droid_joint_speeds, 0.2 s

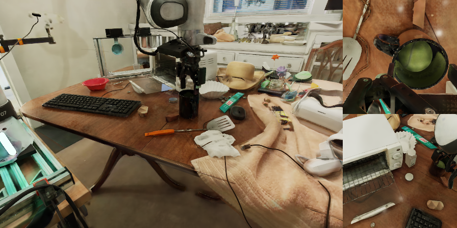R joints -7 26 -21 -113 14 138 -21, 547 -274 107, 0 0 -100, 26 97 0, 74. Camera 12 -657 353, 66 59 -47, 66 -75 -2

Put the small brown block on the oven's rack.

[0.07, -0.23, -0.09, -0.10, -0.06, -0.08, 0.02, 0.41]
